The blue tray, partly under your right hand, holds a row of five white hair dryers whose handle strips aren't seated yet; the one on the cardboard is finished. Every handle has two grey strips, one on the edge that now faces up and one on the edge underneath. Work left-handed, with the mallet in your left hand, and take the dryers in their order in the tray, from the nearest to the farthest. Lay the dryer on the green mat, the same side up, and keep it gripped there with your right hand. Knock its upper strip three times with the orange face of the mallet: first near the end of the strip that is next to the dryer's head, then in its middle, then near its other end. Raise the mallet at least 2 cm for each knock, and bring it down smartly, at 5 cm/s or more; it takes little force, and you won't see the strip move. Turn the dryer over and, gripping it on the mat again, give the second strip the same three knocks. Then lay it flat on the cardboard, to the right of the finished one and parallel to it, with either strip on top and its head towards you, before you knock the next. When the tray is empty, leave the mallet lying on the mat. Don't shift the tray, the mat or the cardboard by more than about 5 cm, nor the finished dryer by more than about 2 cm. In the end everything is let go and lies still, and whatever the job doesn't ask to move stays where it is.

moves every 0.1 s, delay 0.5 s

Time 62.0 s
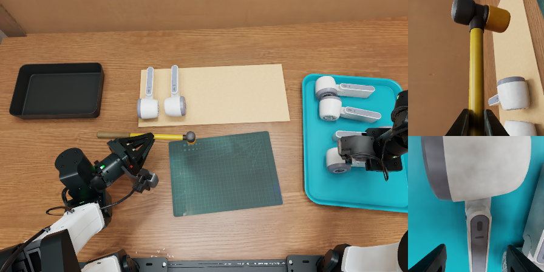C569 R604685308510599503505496600048 L465664317570517570498598478013

R497517501495499502500
R497517500495499502500
R497516499495499502500
R497513500496499502500
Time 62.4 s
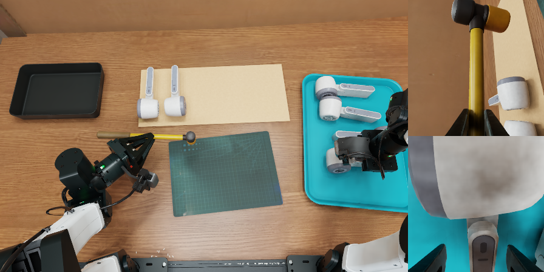C569 R604690308507600498505502600048 L465664317570517570498598478013

R498510500497499501500
R497508500
R497508500
R497508500
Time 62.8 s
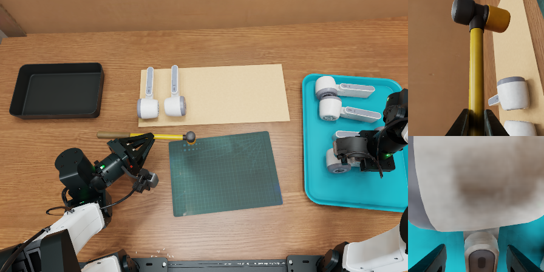C569 R604693308506600494505506600048 L465664317570517570498598478013

R498508499
R498507499
R498504500
R498503500
R499501500
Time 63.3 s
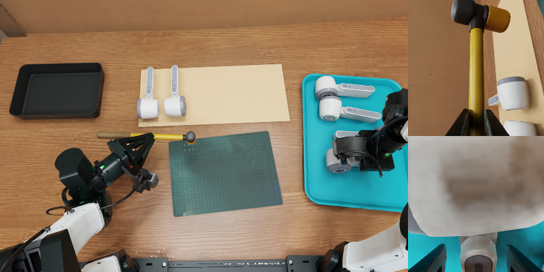C569 R604694308506600493505506600048 L465664317570517570498598478013

hold
hold
hold
R500501499500500500460
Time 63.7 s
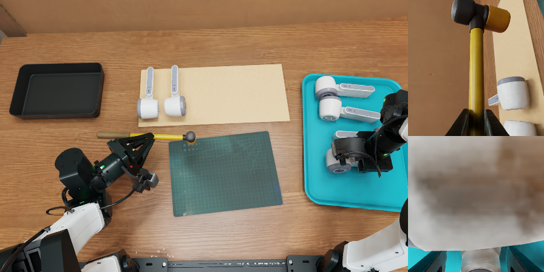C569 R604695308505600492504508600048 L465664317570517570498598478013

R500501499500500500460
R499501499500500500475
R499501498499500500480
R499501498499500500480
R499501498499500500480
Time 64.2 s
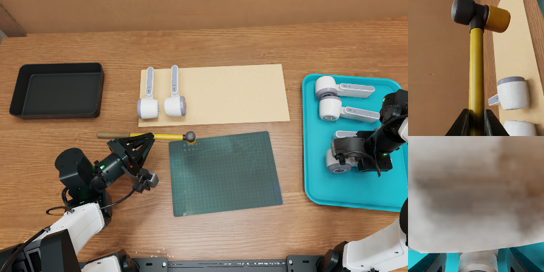C569 R604695308505600492504508600025 L465664317570517570498598478013

R499496499501500500490
R500491499503500499490
R500479499508500497490
R500466500512500495490
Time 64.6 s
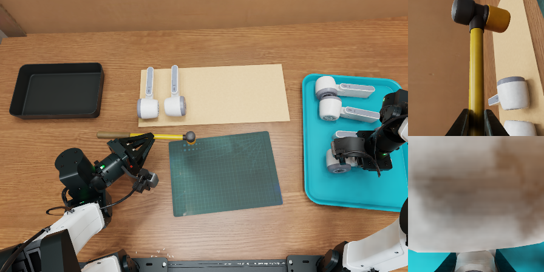C569 R604695308505600492504507600021 L465664317570517570498598478013

R500456503516501494490
R499454504517502493490
R492464500512508496490
R487473498508513498490
R481482497504521500490
R479486496503526501490
R478487497503530501490
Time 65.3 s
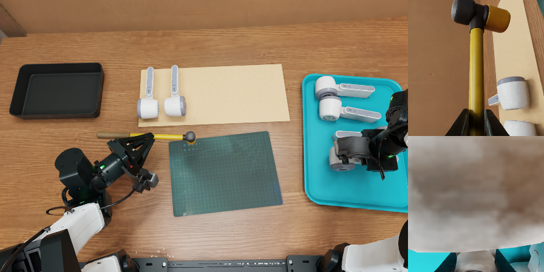C569 R604684309511599506504494600021 L465664317570517570498598478013

R479486498503532501490
R479487499503533501490
R480486502505533500490
R480486504506533500490
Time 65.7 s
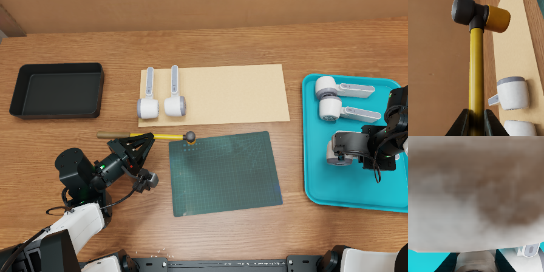C569 R597679308511599509515490598021 L465664317570517570498598478013

R480486504505534500490
R480486504505534501490
R479487505505534501490
R478489505505533501490
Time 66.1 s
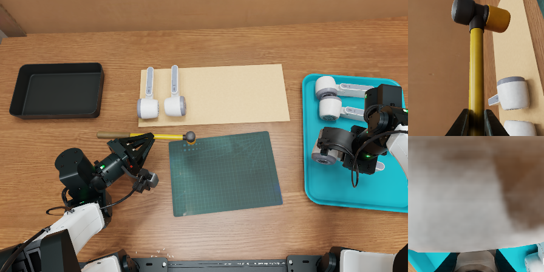C569 R587679306510599502541494591021 L465664317570517570498598478013

R477491505504533502490
R476491505503533502490
R475492504503534503490
R473493504503534504490
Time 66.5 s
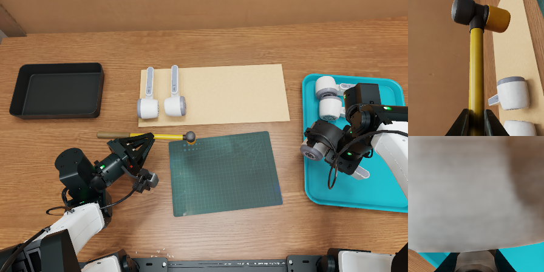C569 R580678305509600500564494576021 L465664317570517570498598478013

R473493504503534505490
R472493504503533505490
R472492504503533505490
R471492503502533505490
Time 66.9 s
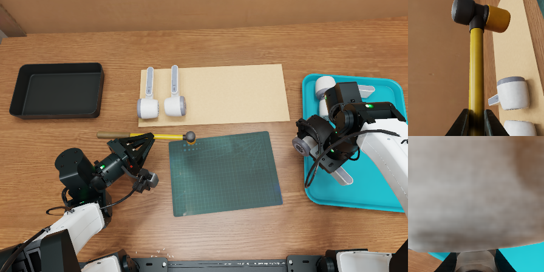C569 R572678305509600498582494556021 L465664317570517570498598478013

R472492503502533505490
R471492503502533504490
R471492503501533504490
R470494504502533505490
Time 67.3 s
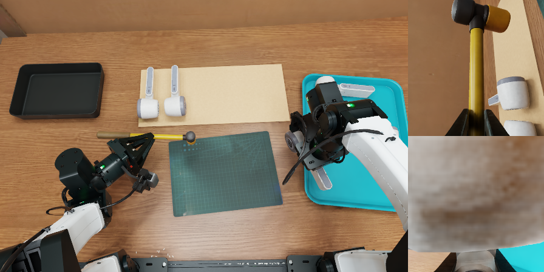C569 R563678304505600496595496531021 L465664317570517570498598478013

R470496503502532505490
R467501502502531506490
R464505503503530507490
R463510501502530507490
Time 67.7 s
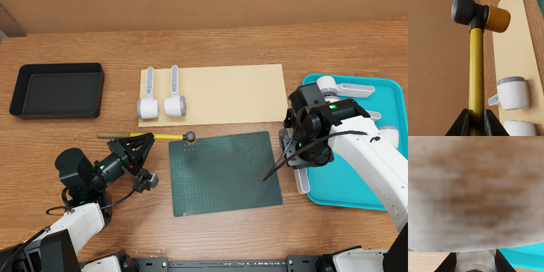C569 R554678303501600495600499504021 L465664317570517570498598478013

R464515496500529506490
R465518494499529506490
R468517494499527506490
R479511495499522504490
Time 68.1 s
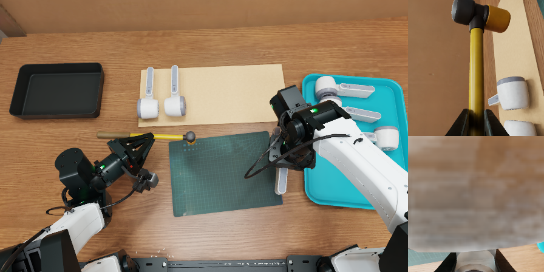C569 R543679304495600499597505478021 L465664317570517570498598478013

R485511496498519502490
R488513498498516501490
R489514499497513500490
R492512498497511500490
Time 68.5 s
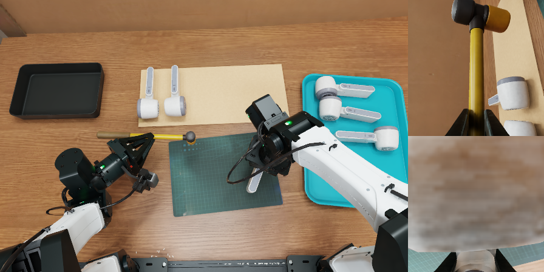C569 R530684303488599503589512457021 L465664317570517570498598478013

R495509500498509500490
R497507501499506500490
R499508500498505499490
R499508501498504499490
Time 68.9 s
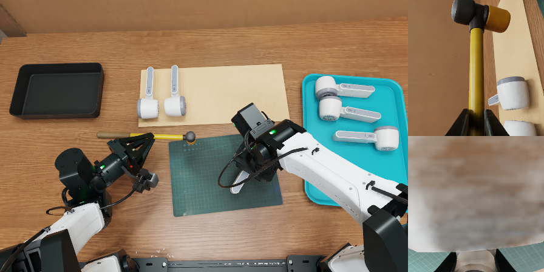C569 R525689302487599502582512445021 L465664317570517570498598478013

R499508501498503499490
R498506502499503499490
R497502503
R497499504
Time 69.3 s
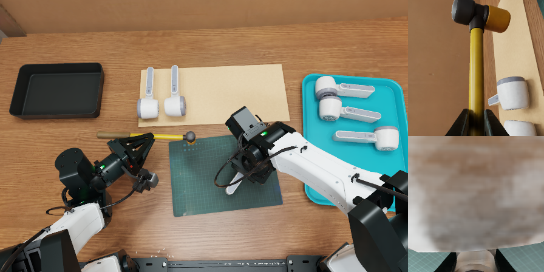C569 R523692302488599500579510440021 L465664317570517570498598478013

R497499504
R497499504
R497499504
R498499504
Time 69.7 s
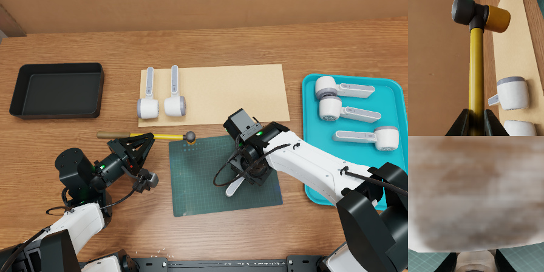C569 R524695301490599498579507439021 L465664317570517570498598478013

R498499503
R499499502
R499499502
R499499502
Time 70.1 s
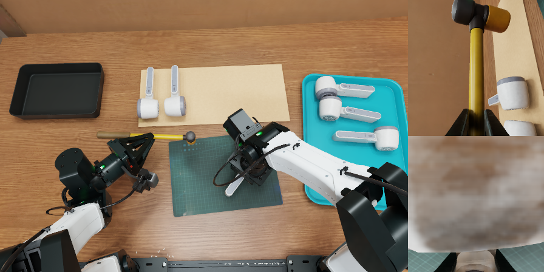C569 R523695301490599498578507438021 L465664317570517570498598478013

R499499502
hold
hold
hold
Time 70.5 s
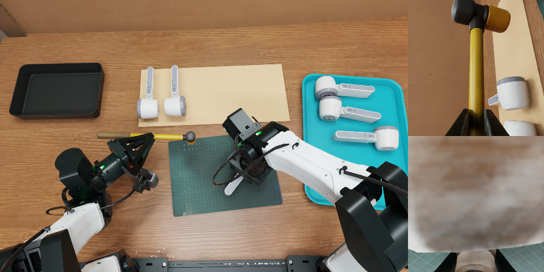C569 R523695301490599498577507437021 L465664317570517570498598478013

R500499500500500500540
R500499500500500500540
R500499500500500500540
R500499500500500500524
R500499499500500500517
R501500499500500500506
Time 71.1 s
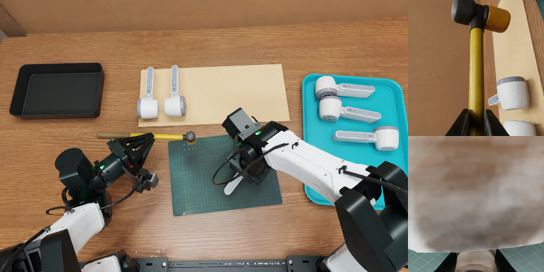C569 R523695302490599498577507437031 L465664317570517570498598478013

R501500499
hold
hold
R504499504496500503500 L508500496501503501490
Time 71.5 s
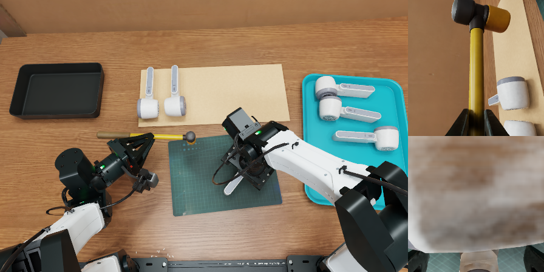C569 R523695302489599499577507437081 L465664317570517570498598478013

R508498508492499506500 L515501492501505501490
R511497514487498511500 L526502486502509503490
R515498517484497514500 L533502483503512504490
R513497518482496517500 L536500481505513505490
R510496517483495518500 L536501482505513506490
R503497511489494515500 L523500488505508505490
